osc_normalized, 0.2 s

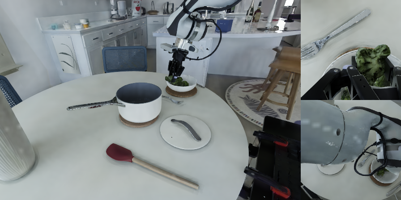R 664 -258 83, 16 27 -95, 80 -59 -4, 44. Camera 281 493 445, 50 -70 -51, -82 -57 -2

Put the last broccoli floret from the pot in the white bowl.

[0.001, -0.009, -0.079, -0.013, 0.000, -0.003, 0.89]
